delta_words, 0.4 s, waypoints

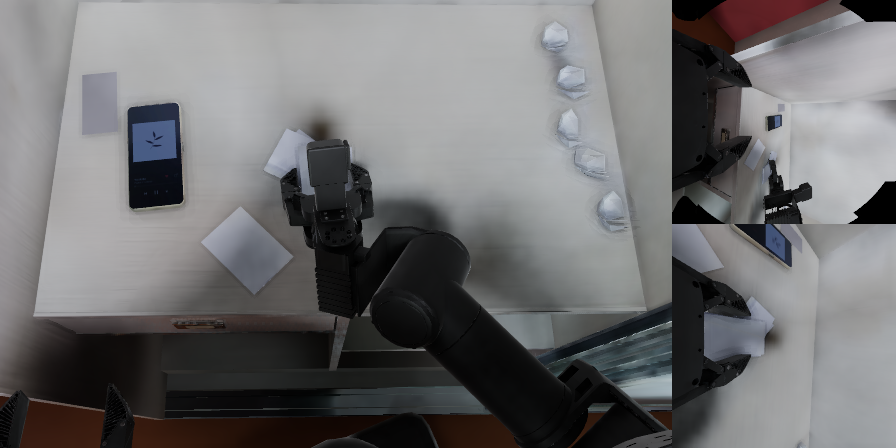R 11 832 368, -9 64 76, 99 0 12, 74. L -265 706 60, -8 31 95, 100 0 8, 92. Camera 846, 3 94 33, 100 -3 0

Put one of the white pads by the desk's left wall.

R left 40 up 50 near 10 tipnear 6 ccw 5 tipleft 4 close 13 L away 1 tipaway 0 open 1
